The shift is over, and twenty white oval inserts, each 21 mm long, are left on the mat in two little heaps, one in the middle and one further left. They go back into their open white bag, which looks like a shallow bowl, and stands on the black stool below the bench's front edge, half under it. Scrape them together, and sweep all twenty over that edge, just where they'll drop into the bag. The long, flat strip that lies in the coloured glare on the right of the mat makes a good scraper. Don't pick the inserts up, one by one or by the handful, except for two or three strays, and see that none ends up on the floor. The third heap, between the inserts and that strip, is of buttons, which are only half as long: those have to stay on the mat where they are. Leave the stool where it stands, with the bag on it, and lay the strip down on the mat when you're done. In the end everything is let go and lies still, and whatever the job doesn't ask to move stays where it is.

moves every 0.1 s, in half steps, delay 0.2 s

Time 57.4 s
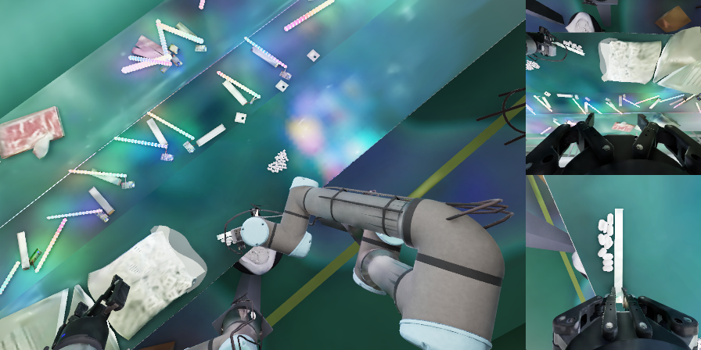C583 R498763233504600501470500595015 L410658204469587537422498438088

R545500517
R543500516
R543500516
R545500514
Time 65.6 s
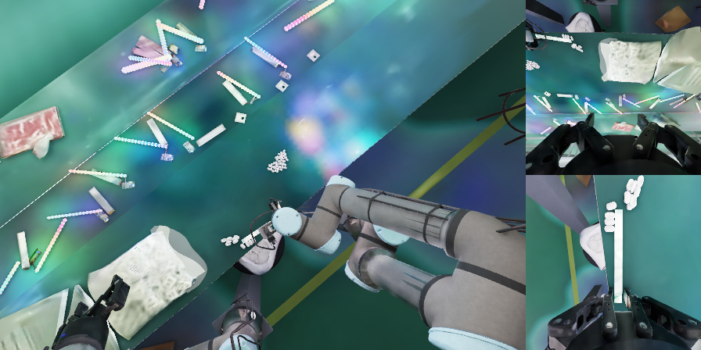C583 R517764240500600500446500584027 L410658204469587537422498438088

hold
R499500502500500500474
R499500502500500500474
R499500502500500500474
hold
R499500502500500500486
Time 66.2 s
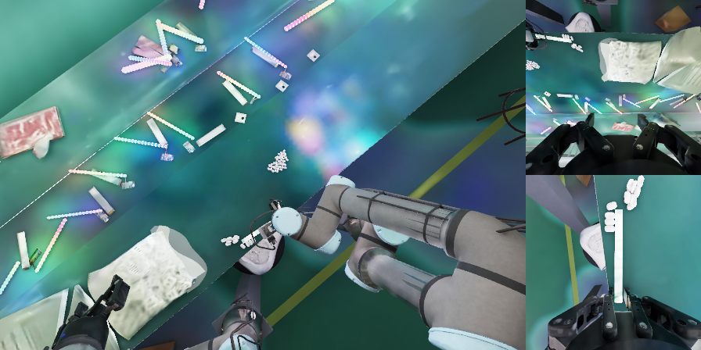C583 R517764240500600500446500584021 L410658204469587537422498438088

R500500500500500500486
R500500500500500500486
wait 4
R500496500
R500494500501500498490
R500494500
R500494500
R500496500
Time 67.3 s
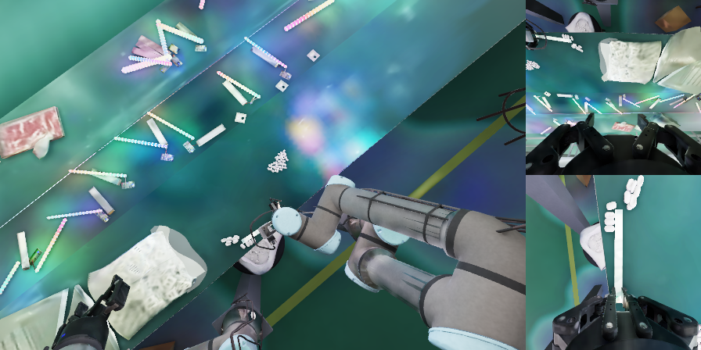C583 R517764240500600500446500584015 L410658204469587537422498438088

hold
hold
hold
hold
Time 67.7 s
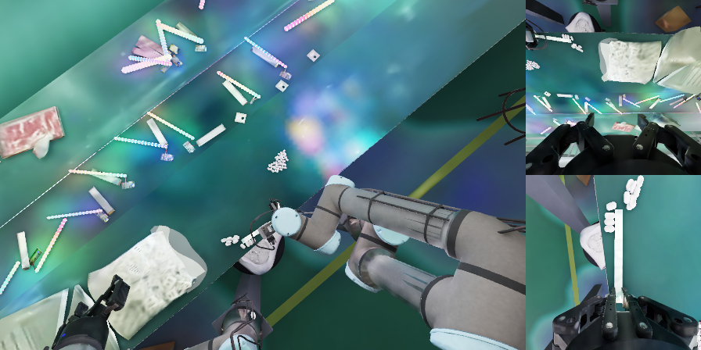C583 R517763240501600501446500584015 L410658204469587537422498438088

hold
R504498495500500497490
R507498490
R510498487500502497490
R512498484
R512500481
R513500480501504498490
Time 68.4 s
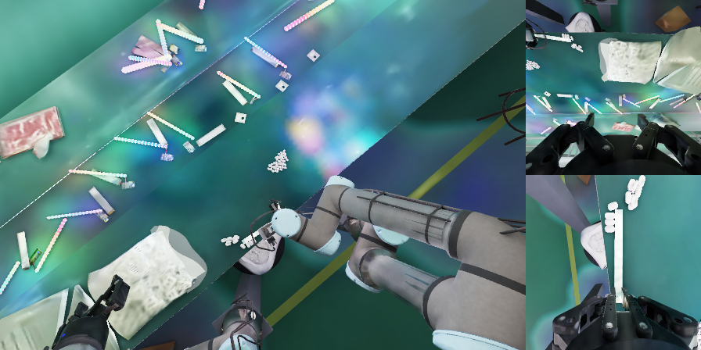C583 R518763239502600501446500584015 L410658204469587537422498438088

R516502479
R516502479
R516502479
R517502478
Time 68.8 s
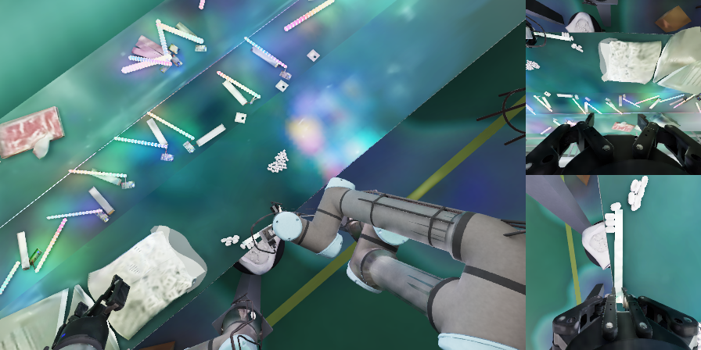C583 R519762237502600501447500585015 L410658204469587537422498438088

R517502478500502500490
R517502478
R516502479500504500490
R514502478
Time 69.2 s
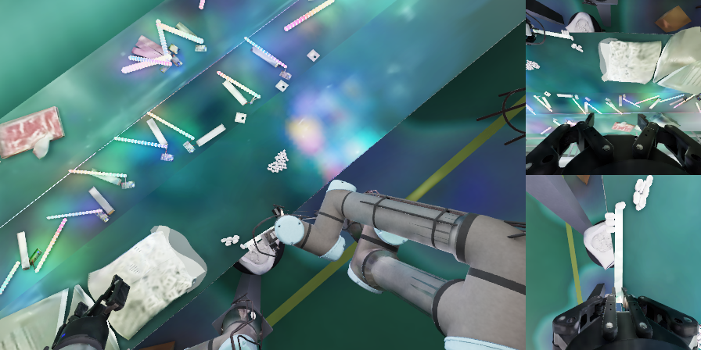C583 R521762234502600502448500585015 L410658204469587537422498438088

R514502478
R514502478
R510500487
R505500496
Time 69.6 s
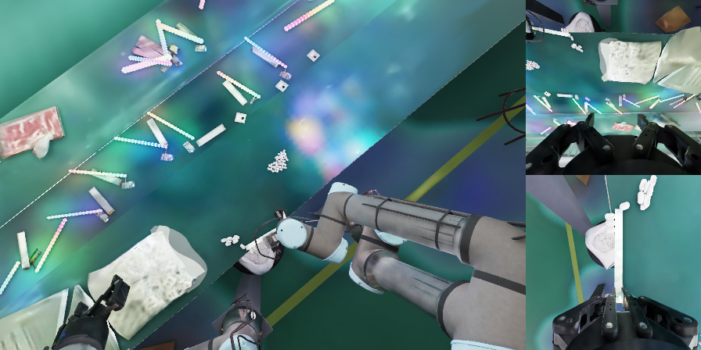C583 R522762232502600502449500586015 L410658204469587537422498438088

R501498506
R498498509
R495478514
R491458516
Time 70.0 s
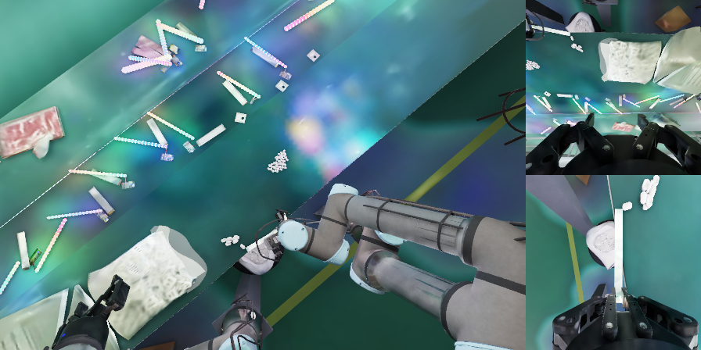C583 R523762231502600502449500586015 L410658204469587537422498438088

R493460512
R496468509
R498480506
R498490503
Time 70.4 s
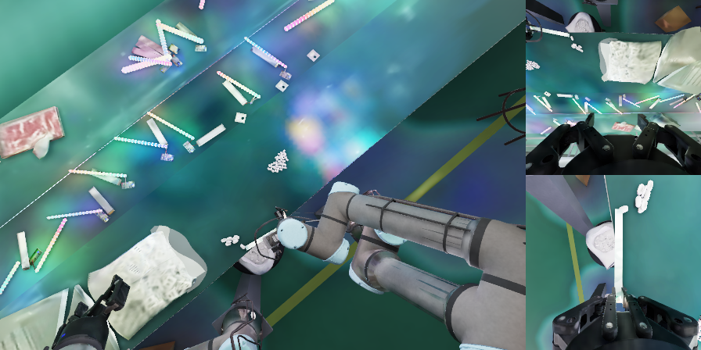C583 R522759233502600502449500586015 L410658204469587537422498438088

R499496502
hold
hold
hold
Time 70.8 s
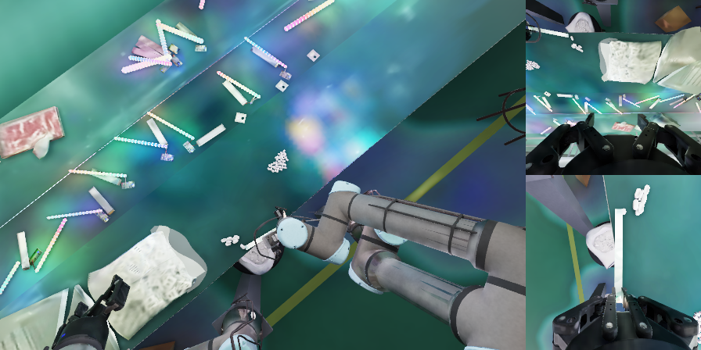C583 R522757233502600501449500586015 L410658204469587537422498438088

hold
R486498505500498500490
R448492516498486499490
R391482530497470500490
R332480545497452500490
R282484555496438502490
R251496559498430503490
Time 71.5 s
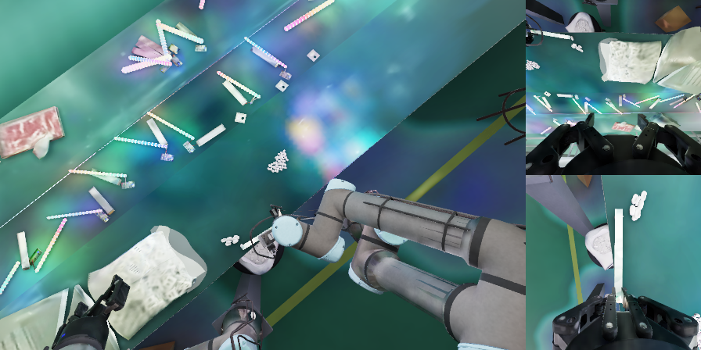C583 R516756235502600501445500583015 L410658204469587537422498438088

R299502546499444502490
R303516541499444502490
R325524535499450502490
R355524525499458502490
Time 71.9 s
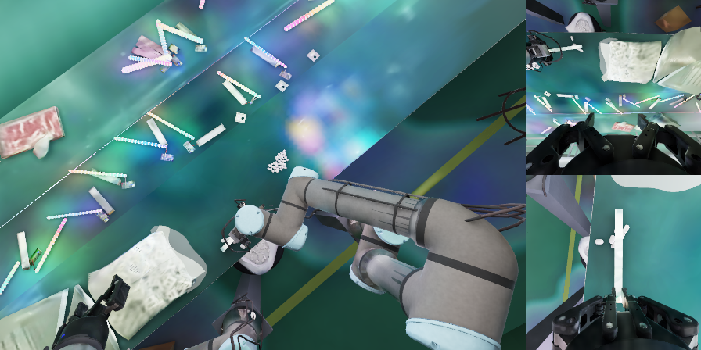C583 R490754242501600501426500567015 L410658204469587537422498438088

R397520517499470502490
R437514510500482500490
R468510503500490500490
R484506501
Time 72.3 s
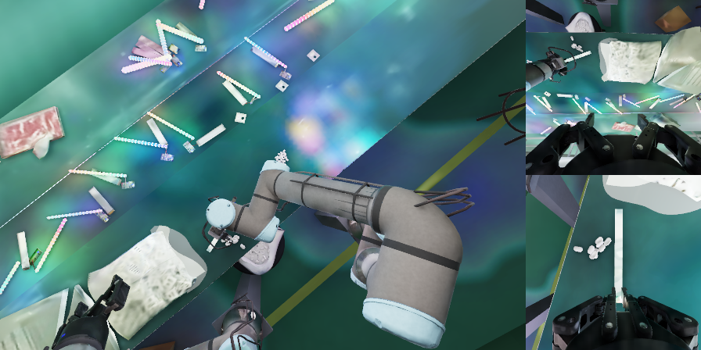C583 R472757246500600500415500553015 L410658204469587537422498438088

R493504500
hold
hold
hold
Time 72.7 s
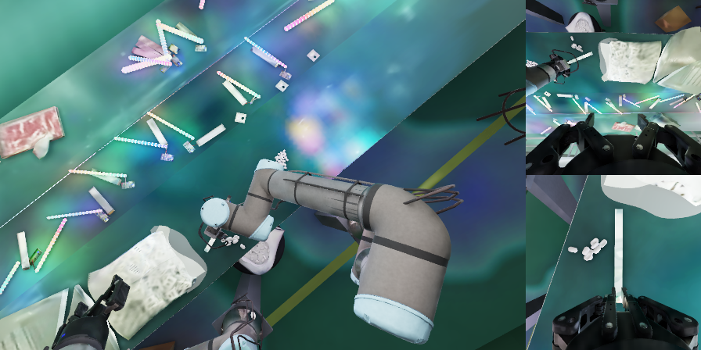C583 R469757246500600500413500550015 L410658204469587537422498438088

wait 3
R503510500
R504522498501500498490
R507534498
R507538498
R507534498
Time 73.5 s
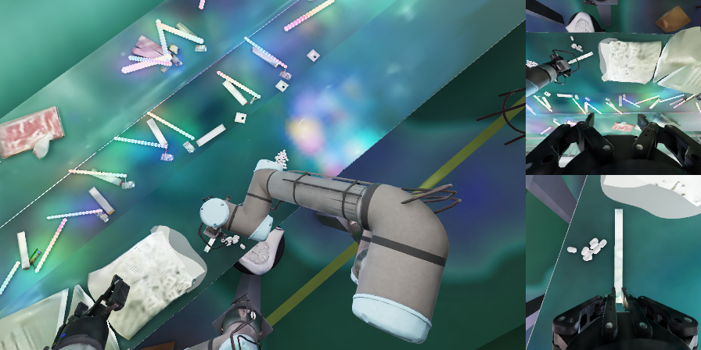C583 R469758246500600501413500550015 L410658204469587537422498438088

R508524496
R512516494
R518510489501500498490
R527506485
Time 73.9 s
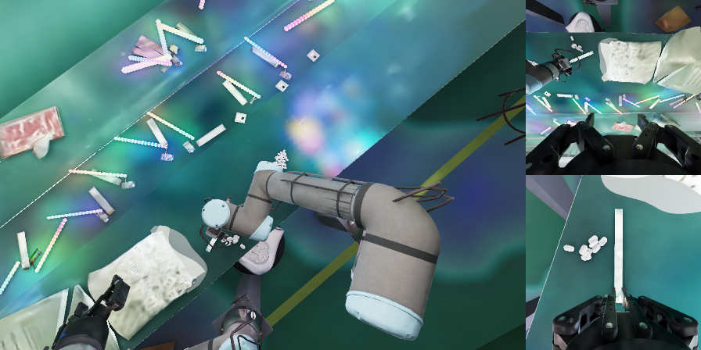C583 R469762246501600501413500550015 L410658204469587537422498438088

R532504481
R532500481
R532498481
R527498485
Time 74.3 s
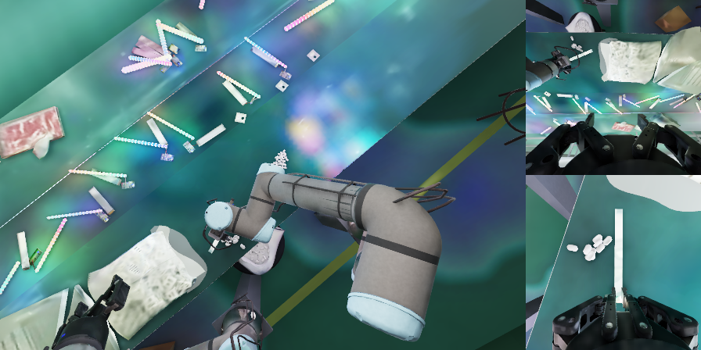C583 R472763244501600501413501549015 L410658204469587537422498438088

R525498487
R523498487
R521500489
R521500489
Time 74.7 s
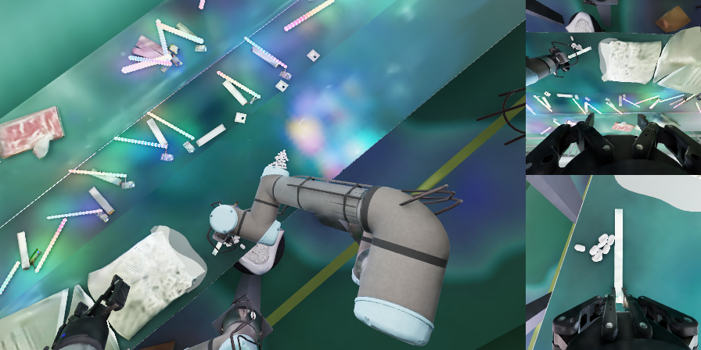C583 R475763242502600502413501549015 L410658204469587537422498438088

R518500489
R517498491
R516498492502502501490
R516498492
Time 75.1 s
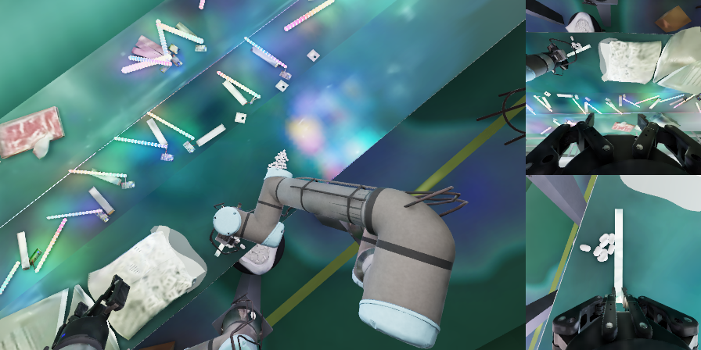C583 R478763241502600502413501549015 L410658204469587537422498438088

R513498493
R513498493
R510500493
R509500494
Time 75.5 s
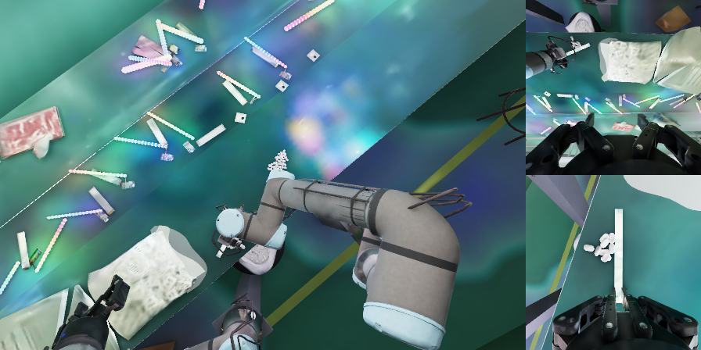C583 R480763240501600502413500550015 L410658204469587537422498438088

R509500494
R509500494
R509498494
R508498496
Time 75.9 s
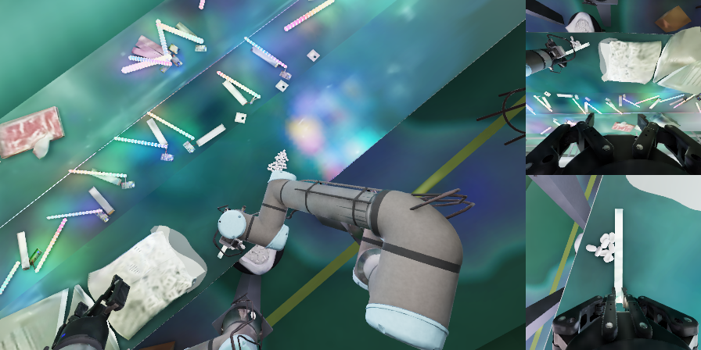C583 R481763239501600502414500550015 L410658204469587537422498438088

R508498496
R508498496
R508500496
R508500496
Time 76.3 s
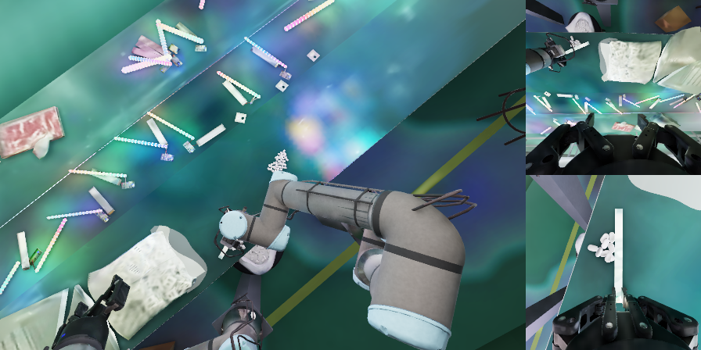C583 R482763238501600502413500550015 L410658204469587537422498438088

R508500496
R508498496
R505498496
R504498498
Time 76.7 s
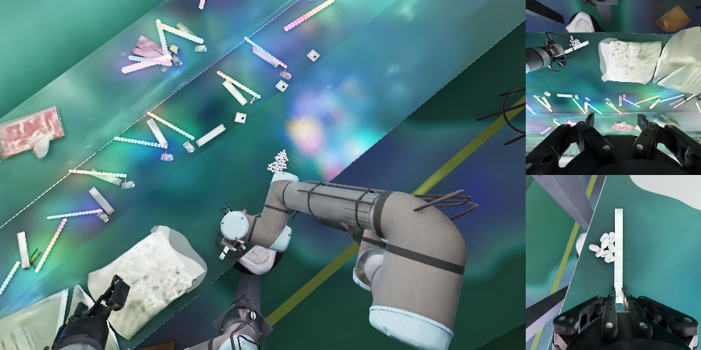C583 R482763238501600502413500550015 L410658204469587537422498438088

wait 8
R508500496501502498490
R514500491501504498490
R521500489
R523502487501506498490
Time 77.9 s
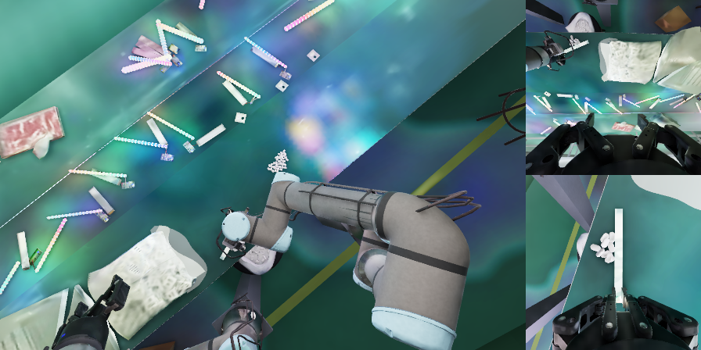C583 R483763238501600502414500550015 L410658204469587537422498438088

R524502485500508500490
R523502487500508500490
R523500487500510500490
R523500487500510500490
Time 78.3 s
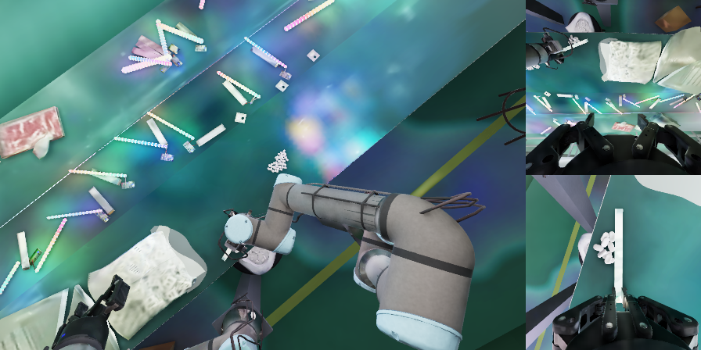C583 R486763236502600503415500553015 L410658204469587537422498438088

R521500486500510500490
R521500486500510500490
R521500486500510500490
R522500484500512500490
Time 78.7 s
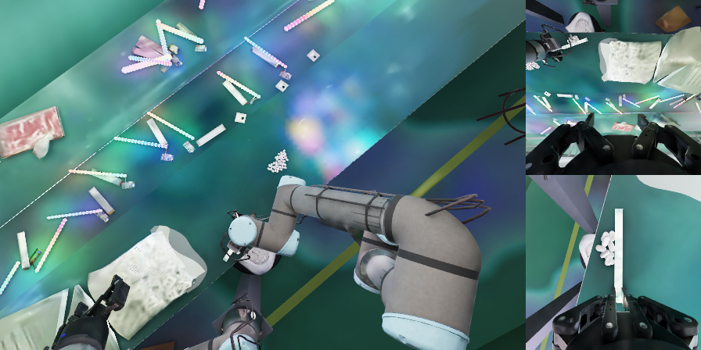C583 R488763235502600503417500556015 L410658204469587537422498438088

R522500484500512500490
R522500484500512500490
R521500483500512500490
R519500485500512500490
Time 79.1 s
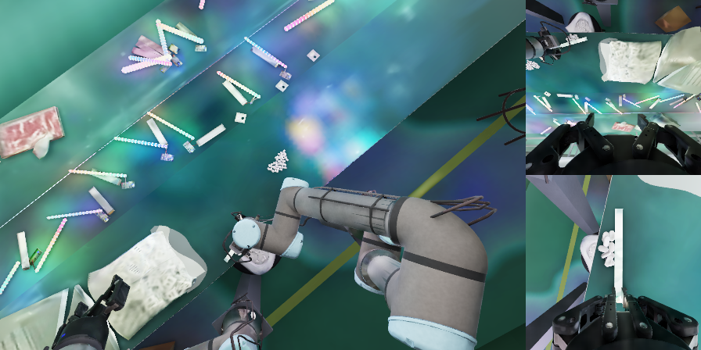C583 R491763233502600503420500560015 L410658204469587537422498438088

R519500485500512500490
R519500485500512500490
R521500483500514500490
R521500483500514500490
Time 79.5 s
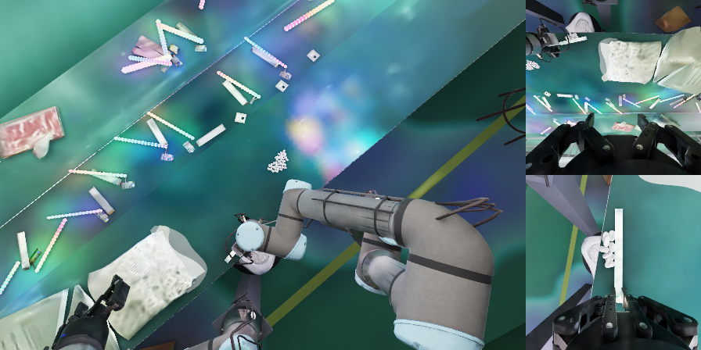C583 R493763231502600503423500564015 L410658204469587537422498438088

R519500482498514499490
R519500482498514499490
R519500482498514499490
R519502482500514500490
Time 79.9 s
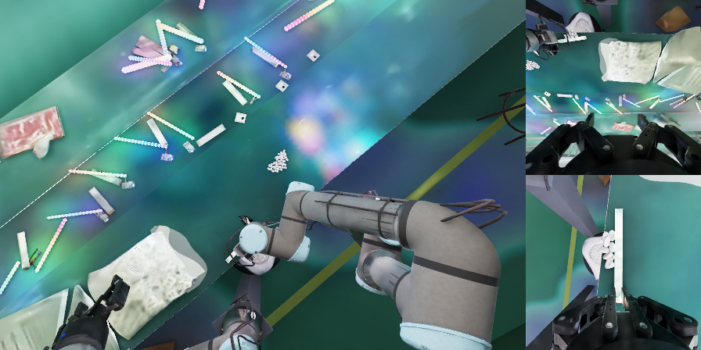C583 R496763229502600503427500568015 L410658204469587537422498438088

R519502482500514500490
R519502482500514500490
R514500485500512500490
R514500485500510500490
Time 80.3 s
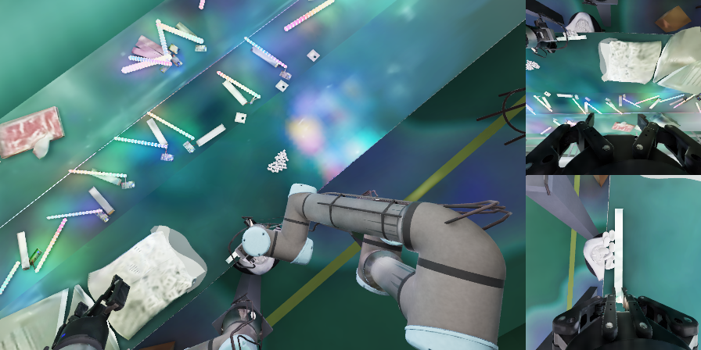C583 R498763227502600502431500572015 L410658204469587537422498438088

R513500487500508500490
R513500487
R510500487
R510500487
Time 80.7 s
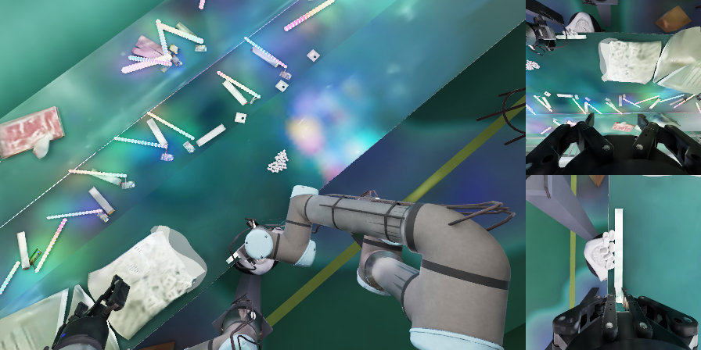C583 R500763226502600502434500575015 L410658204469587537422498438088

R508500489
R508500489
R507500490
R507500490
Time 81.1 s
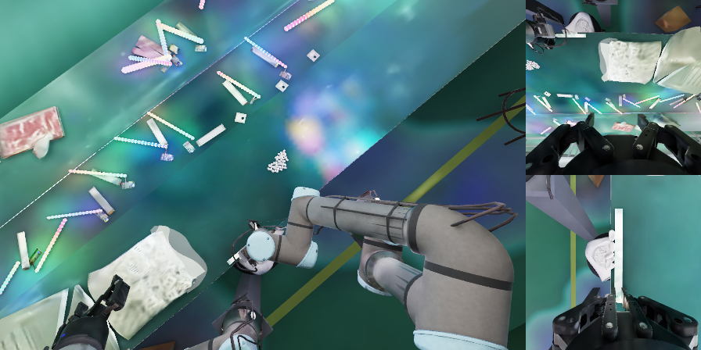C583 R501763224502600502435500576015 L410658204469587537422498438088

R506500492
R506500492
R506500492
R505500494
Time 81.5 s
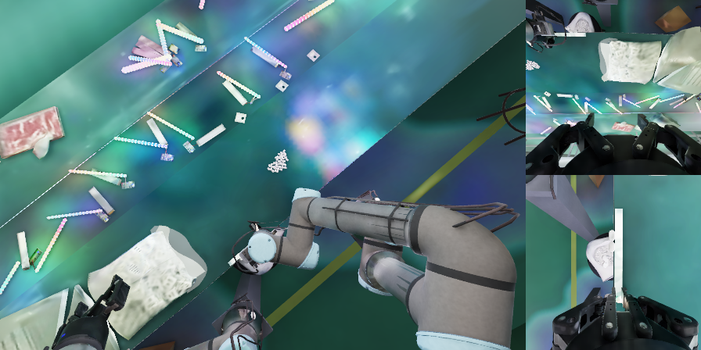C583 R502763223502600502435500576015 L410658204469587537422498438088

R505500494
R505500494
R506500492
R506500492
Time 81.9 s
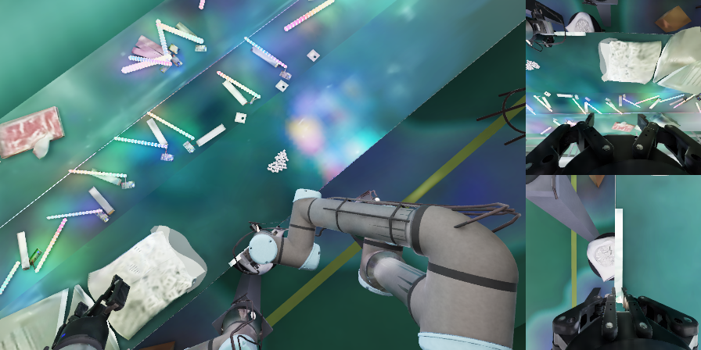C583 R502763223502600502435500576015 L410658204469587537422498438088

R506500492
R506500492
R503500492
R502500494
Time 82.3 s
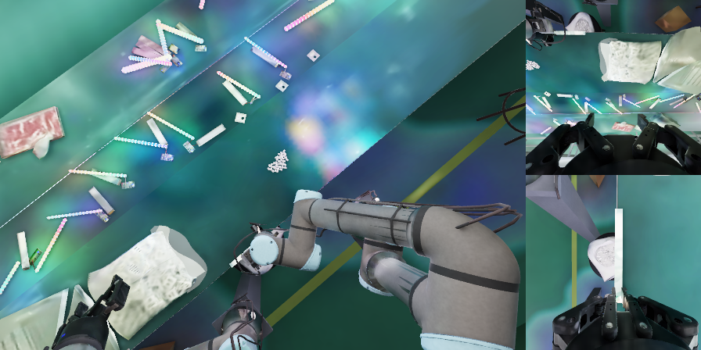C583 R503763222502600502435500576015 L410658204469587537422498438088

R500502497
R501502498
hold
hold
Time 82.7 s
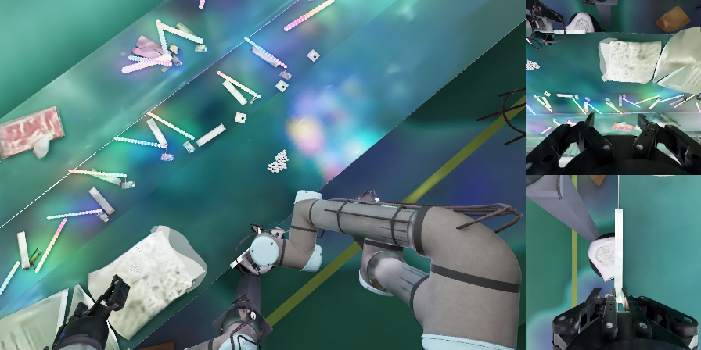C583 R503763221502600502435500576015 L410658204469587537422498438088

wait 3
R491500508
R485500516
R479498524
R475498529
R475498529
R479498524
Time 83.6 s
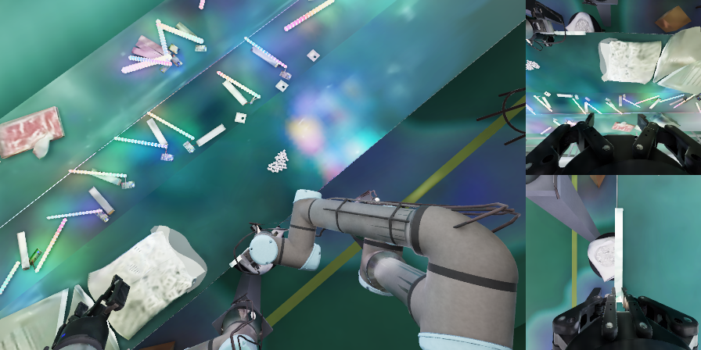C583 R503763222503600502435500576015 L410658204469587537422498438088

R480498523
R481498521
R483498519
R483498519
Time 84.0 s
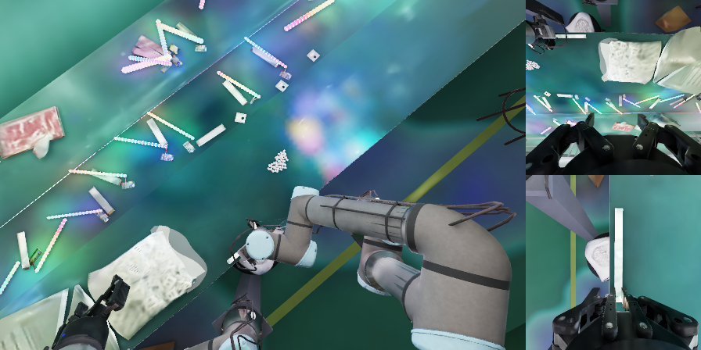C583 R500763225503600502435500576015 L410658204469587537422498438088

R484498518
R485498516
R485498516
R486498515
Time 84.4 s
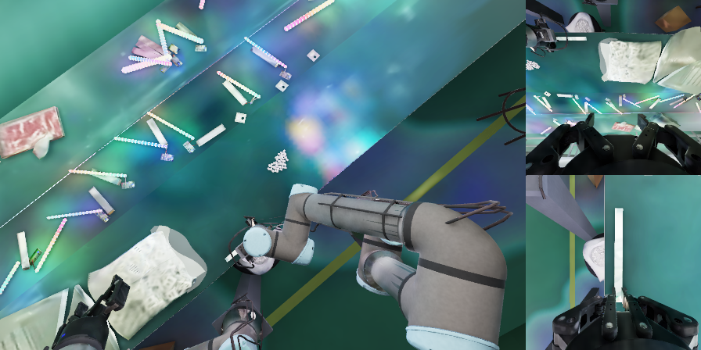C583 R498763227503600502435500576015 L410658204469587537422498438088

R489498514
R490498513
R490498513
R492498511
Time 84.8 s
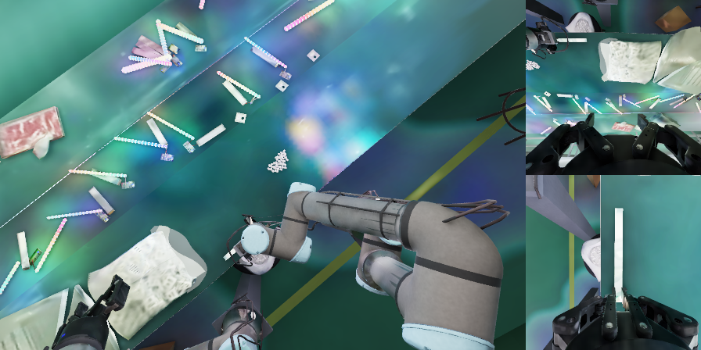C583 R497763229502600502435500576015 L410658204469587537422498438088

R492498511
R493498510499500502490
R491498508
R491498508
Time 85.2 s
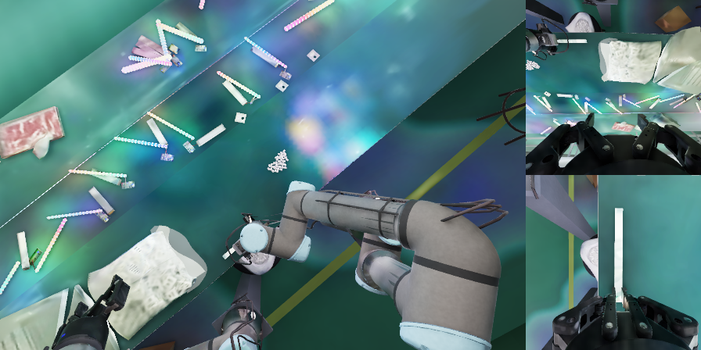C583 R496763230502600502435500576015 L410658204469587537422498438088

R491498508
R491498508
R491498508
R491496508
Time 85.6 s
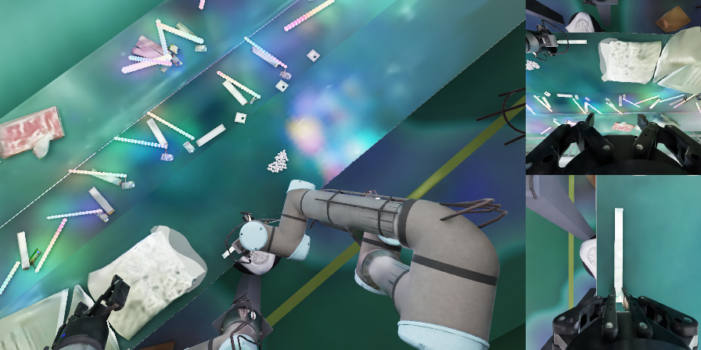C583 R496763230502600501435500576015 L410658204469587537422498438088

R491496508
R492496507
R494498505
R496498505
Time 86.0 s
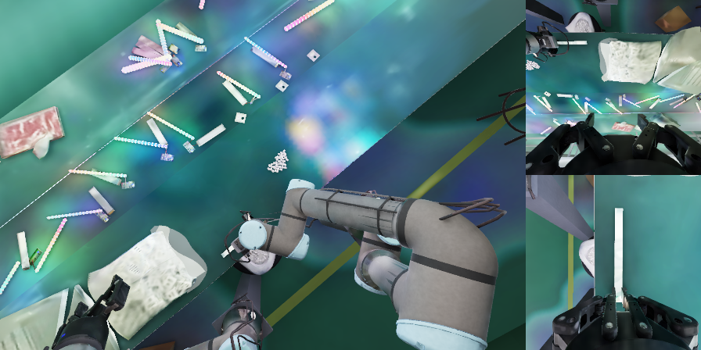C583 R495763231502600501435500576015 L410658204469587537422498438088

R496498505
R498498503
hold
hold
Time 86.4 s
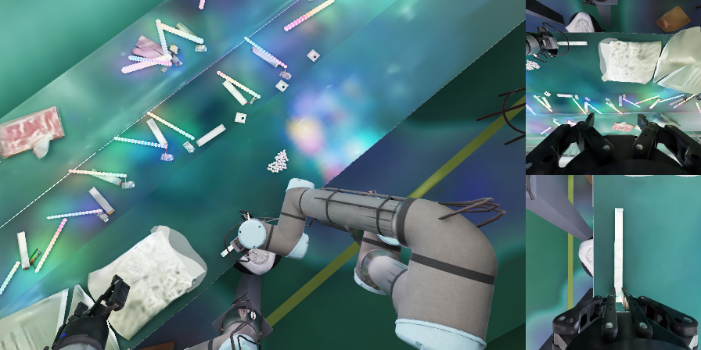C583 R495763232502600501435500576015 L410658204469587537422498438088

hold
R500500500500500500518
R500500500500500500518
R500500500500500500518
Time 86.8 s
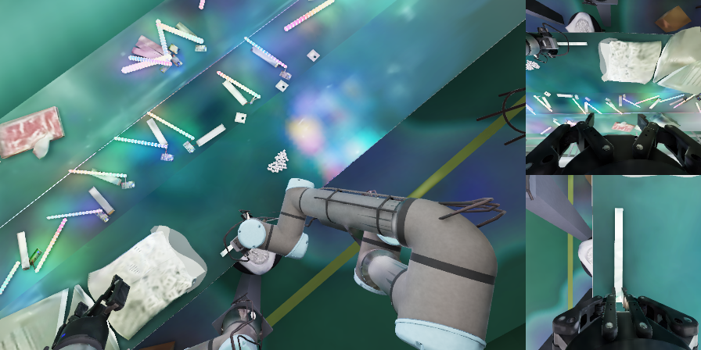C583 R494763232502600501435500576015 L410658204469587537422498438088

R500500500500500500518
R500500500500500500508
hold
hold
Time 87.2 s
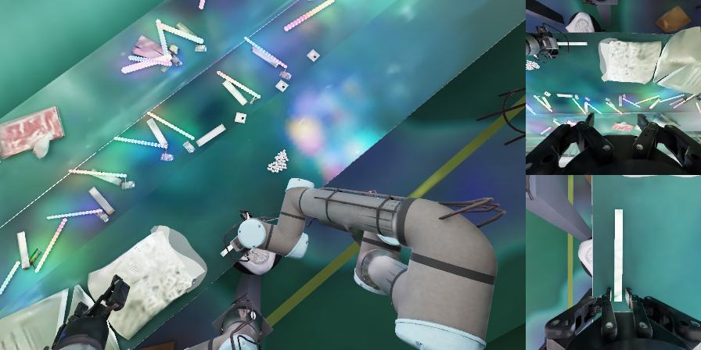C583 R494763232502600501435500576033 L410658204469587537422498438088

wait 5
R500486500
R500470500
R500424500500500500540
R500380500500500500540
R500344500500500500540
R500322500500500500540
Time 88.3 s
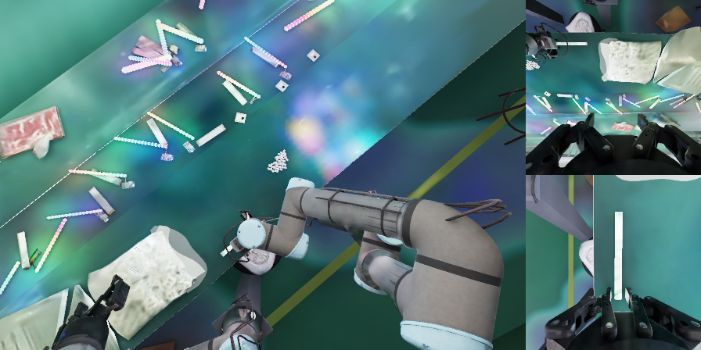C583 R494760232502600501435500576033 L410658204469587537422498438088

R501356498500500500539
R501398498500500500524
R501440498500500500515
R501470498500500500515
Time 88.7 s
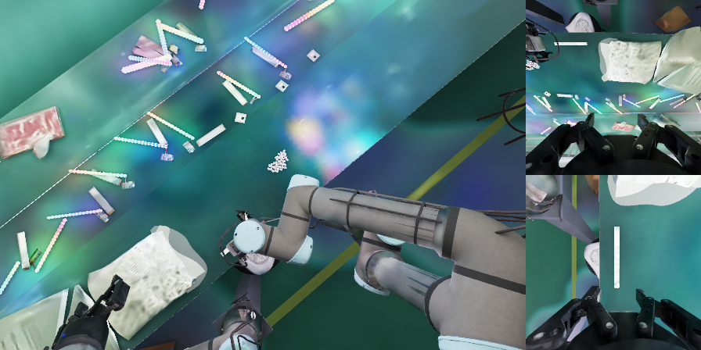C583 R494741232502600501435500576073 L410658204469587537422498438088

R501486498
R500494500
hold
hold
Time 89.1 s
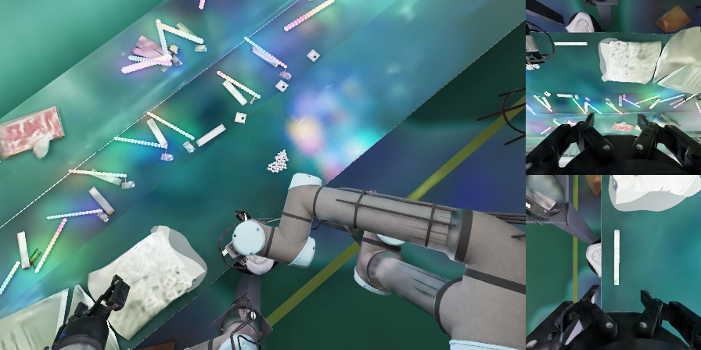C583 R494736232502600501435501576088 L410658204469587537422498438088

hold
hold
hold
hold
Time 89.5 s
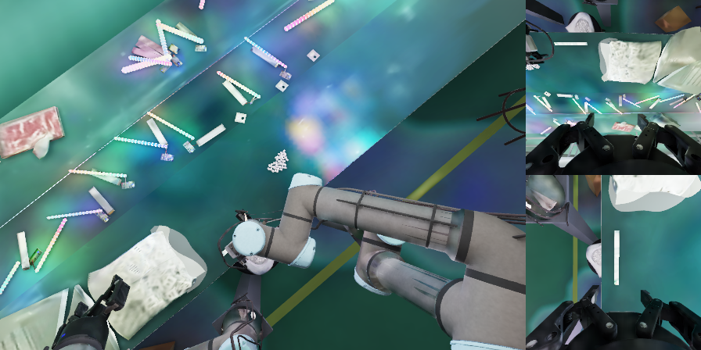C583 R494735232502600501435501576088 L410658204469587537422498438088

hold
hold
hold
hold
